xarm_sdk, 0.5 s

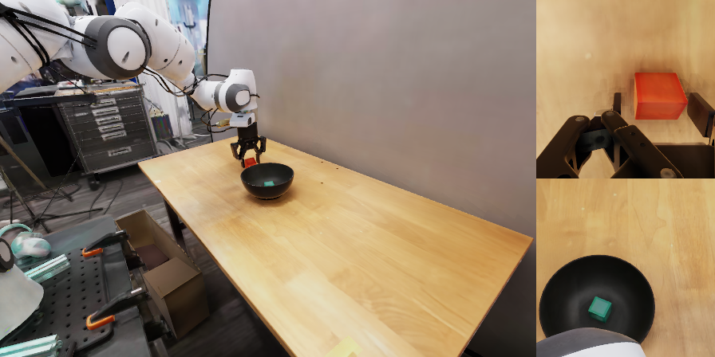R 691 331 20, 0 0 -100, 100 -3 0, 63. Camera 274 -526 440, 44 77 -46, 85 -52 -6
arm.set_servo_cartesian([691.1, 331.0, 20.5, -179.8, 0.3, 88.1])
arm.set_gripper_position(610)

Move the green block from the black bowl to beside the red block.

arm.set_servo_cartesian([680.2, 275.7, 97.8, -180.3, 0.2, 87.0])
arm.set_gripper_position(743)
